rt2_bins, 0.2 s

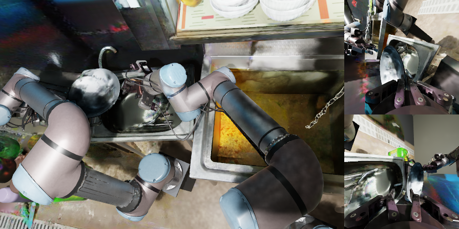R 229 506 195, -16 75 -64, -13 63 77, 50. L 104 763 166, 55 -52 -66, -48 45 -75, 6. Camera 0 1 1023, 23 33 -91, 41 -89 -22

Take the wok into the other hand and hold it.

0 128 129 128 128 128 128 108 130 127 127 128 128 128 254
